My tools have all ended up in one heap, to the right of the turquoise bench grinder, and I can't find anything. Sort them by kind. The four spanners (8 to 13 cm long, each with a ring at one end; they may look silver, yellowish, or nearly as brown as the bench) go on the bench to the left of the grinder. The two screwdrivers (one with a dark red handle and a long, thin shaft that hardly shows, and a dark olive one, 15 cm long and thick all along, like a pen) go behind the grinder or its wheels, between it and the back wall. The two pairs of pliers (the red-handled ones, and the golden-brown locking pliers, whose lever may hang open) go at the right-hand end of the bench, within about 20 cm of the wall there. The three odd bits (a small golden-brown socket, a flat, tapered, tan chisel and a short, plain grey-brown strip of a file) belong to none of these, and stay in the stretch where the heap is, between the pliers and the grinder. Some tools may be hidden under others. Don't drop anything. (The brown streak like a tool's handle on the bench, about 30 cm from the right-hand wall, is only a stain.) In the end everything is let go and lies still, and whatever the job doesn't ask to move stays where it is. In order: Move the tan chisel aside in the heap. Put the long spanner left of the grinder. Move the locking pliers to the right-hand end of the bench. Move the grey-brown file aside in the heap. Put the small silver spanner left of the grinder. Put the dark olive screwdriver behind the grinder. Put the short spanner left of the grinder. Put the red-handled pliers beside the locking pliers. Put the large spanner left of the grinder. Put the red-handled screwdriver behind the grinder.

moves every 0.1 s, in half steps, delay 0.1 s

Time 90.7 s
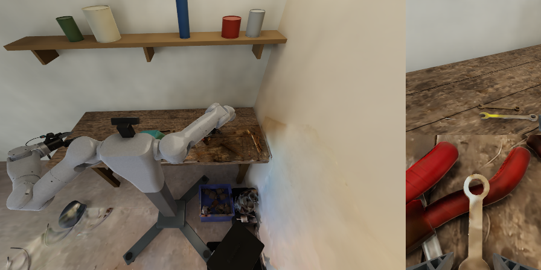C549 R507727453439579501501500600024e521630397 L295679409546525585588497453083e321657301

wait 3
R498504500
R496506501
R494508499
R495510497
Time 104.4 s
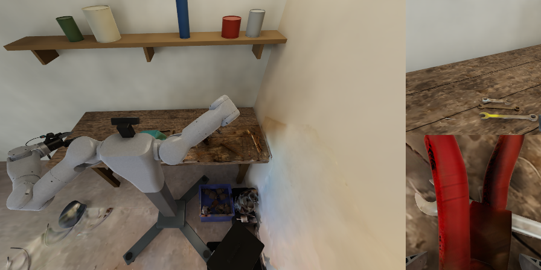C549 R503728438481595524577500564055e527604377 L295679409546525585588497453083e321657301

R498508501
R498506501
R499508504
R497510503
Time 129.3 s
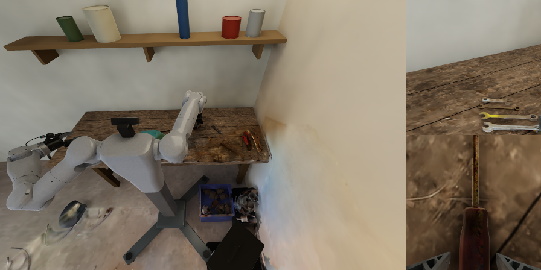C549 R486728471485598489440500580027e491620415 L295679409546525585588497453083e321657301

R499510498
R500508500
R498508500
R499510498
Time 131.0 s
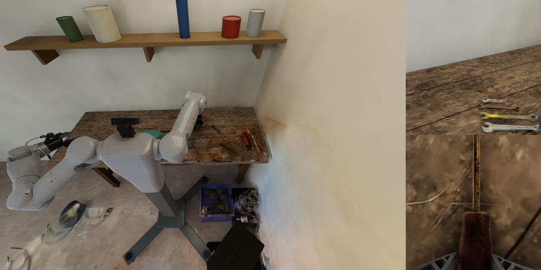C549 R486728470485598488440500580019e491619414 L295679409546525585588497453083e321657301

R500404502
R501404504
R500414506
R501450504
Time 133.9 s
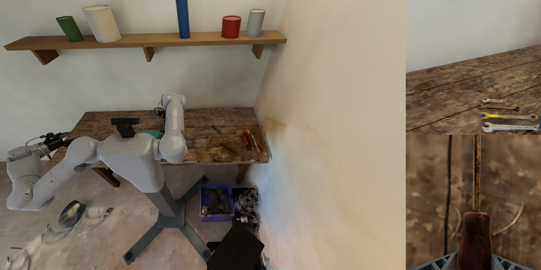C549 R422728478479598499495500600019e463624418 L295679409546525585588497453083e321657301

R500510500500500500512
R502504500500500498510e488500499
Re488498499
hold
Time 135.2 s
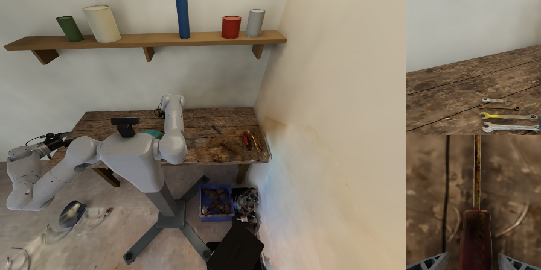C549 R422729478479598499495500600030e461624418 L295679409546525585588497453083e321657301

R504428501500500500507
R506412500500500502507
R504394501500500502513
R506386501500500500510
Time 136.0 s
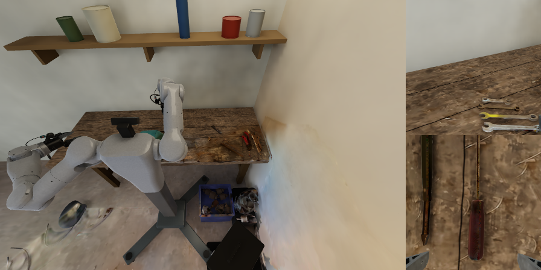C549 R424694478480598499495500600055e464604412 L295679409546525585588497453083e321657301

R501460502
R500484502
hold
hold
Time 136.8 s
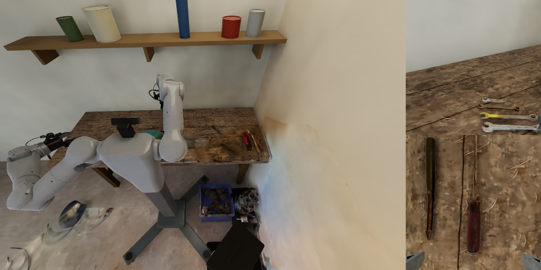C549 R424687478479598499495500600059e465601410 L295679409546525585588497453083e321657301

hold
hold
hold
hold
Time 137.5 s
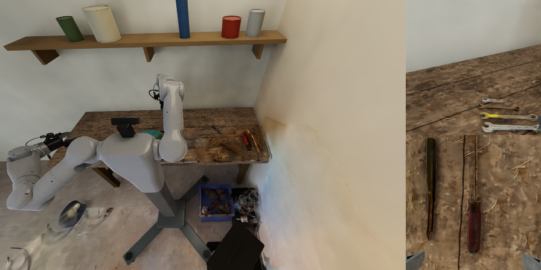C549 R424687478479598499495500600059e465600410 L295679409546525585588497453083e321657301

done
